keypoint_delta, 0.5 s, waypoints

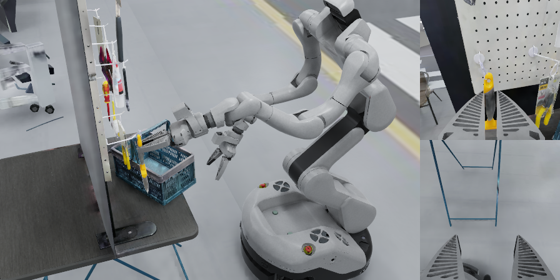R 15 1485 1901, -47 86 -18, -33 2 94, 119. L -237 964 1367, -93 31 -20, -19 8 98, 21. Base. Camera 1315, 0 56 83, 100 0 0

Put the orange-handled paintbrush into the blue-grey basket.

R500500500499501504502500496 L513484504503498480495501521 B500500500
